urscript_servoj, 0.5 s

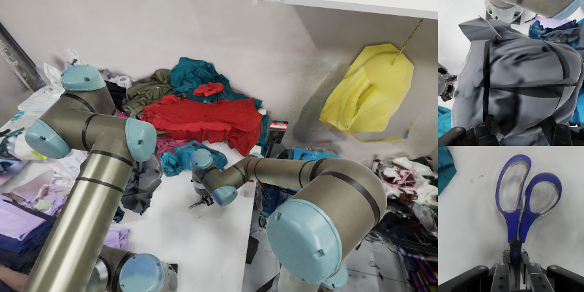R joints 124 -77 124 -137 -90 -82, 311 97 45, -1 0 -100, -90 -44 1, 15. L joints 75 -120 107 -77 -90 -19, 295 331 373, 0 0 -100, -9 100 0, 59. Camera -118 69 967, 62 -4 -78, -5 -100 2
servoj([2.1562, -1.3473, 2.1575, -2.3894, -1.5722, -1.4293]) # right
rq_move(210) # right
servoj([1.3166, -2.0926, 1.8610, -1.3501, -1.5754, -0.3299]) # left
rq_move(85) # left

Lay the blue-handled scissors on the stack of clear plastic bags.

servoj([2.0972, -1.4470, 1.9177, -2.0518, -1.5717, -1.4877]) # right
rq_move(255) # right
rq_move(202) # left
